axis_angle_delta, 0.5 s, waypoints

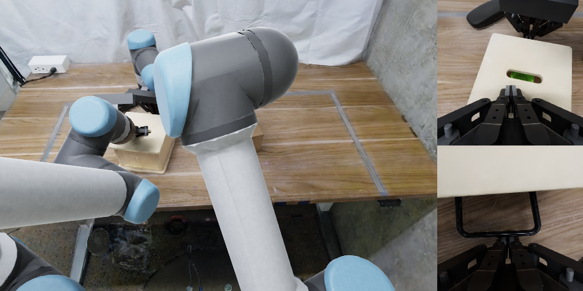R 638 148 39, 0 0 -100, 26 97 0, 1. L 463 197 134, 58 0 -81, 0 -100 0, 1. Camera -109 -6 736, 65 -5 -76, -7 -100 1

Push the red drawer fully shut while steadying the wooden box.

right position: 0.0 0.0 0.1; rotation: 0.62 -0.76 0.22 0.1; gripper: 0.0
left position: -0.1 0.0 0.0; rotation: 0.33 0.88 -0.32 0.2; gripper: 0.0
